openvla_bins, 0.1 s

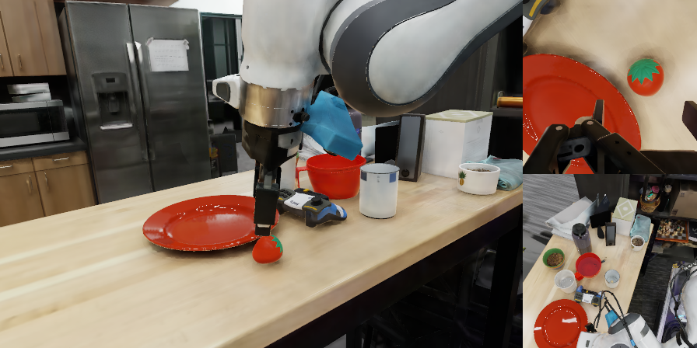R 4 61 525, -6 82 57, -4 57 -82, 75. Camera 288, -5 -96 -28

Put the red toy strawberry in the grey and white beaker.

128 128 128 128 127 128 220
